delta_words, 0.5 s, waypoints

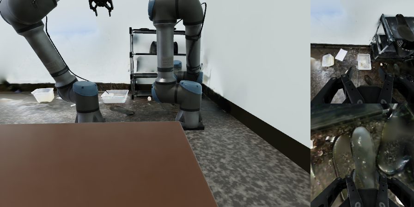R 159 356 1233, 9 92 37, 98 0 -22, 65. L -349 -239 1259, -4 82 57, 100 0 6, 84. Camera 392, 0 29 96, 100 0 0

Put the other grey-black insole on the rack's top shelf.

R up 71 away 1 tipaway 0 close 21 L right 0 close 1
